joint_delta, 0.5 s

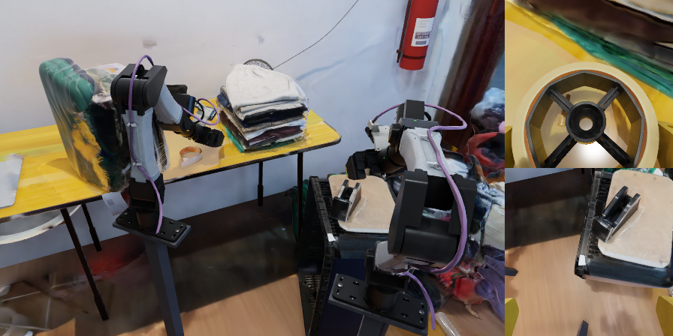R joints 8 55 50 -49 -18 -20, 244 -226 183, 51 38 -77, 57 -82 -3, 93. L joints 11 98 41 18 14 11, 420 354 58, 79 -10 -61, -12 -99 0, 89. Camera -568 -247 721, 75 33 -57, 40 -92 0

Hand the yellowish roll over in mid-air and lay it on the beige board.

R593514341777375445500 L465375412434651617459
